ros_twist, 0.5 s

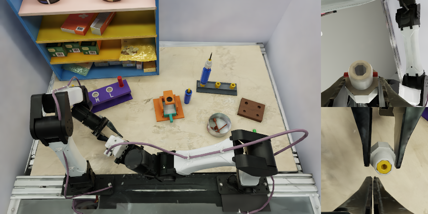R 116 162 145, 60 71 -37, 80 -51 31, 0. L 154 187 119, -40 -77 -50, 78 -57 25, 28. Camera -165 22 949, 49 0 -87, -1 -100 0

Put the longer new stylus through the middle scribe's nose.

right_twist: {linear: {x: 0.015, y: -0.122, z: -0.015}, angular: {x: -0.12, y: 0.33, z: -0.26}}
right_gripper: {position: 0.015}
left_twist: {linear: {x: -0.001, y: -0.001, z: -0.001}, angular: {x: 0.00, y: 0.00, z: 0.00}}
left_gripper: {position: 0.000}
